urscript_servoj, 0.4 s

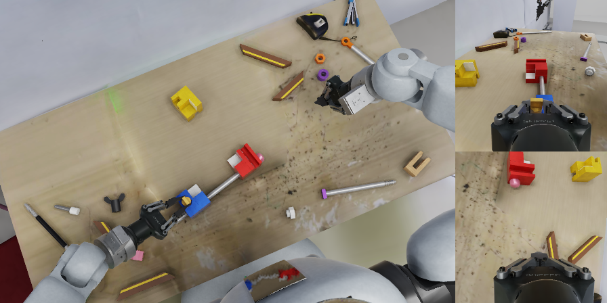R joints -43 13 -22 109 -6 -10 -47, 391 -318 139, 28 27 -92, 93 16 33, 0. L joints 50 -25 42 -98 -34 -12 23, 307 85 87, 21 -84 -51, -97 -24 0, 22. Camera 145 41 1239, 20 -9 -98, -42 -91 0
servoj([-0.7532, 0.2283, -0.3756, 1.8984, -0.1020, -0.1756, -0.8148]) # right
rq_move(255) # right
servoj([0.8642, -0.4292, 0.7298, -1.7182, -0.5931, -0.2147, 0.3958]) # left
rq_move(200) # left

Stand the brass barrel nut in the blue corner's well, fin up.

servoj([0.8650, -0.4346, 0.7314, -1.7109, -0.5899, -0.2172, 0.3948]) # left
rq_move(216) # left
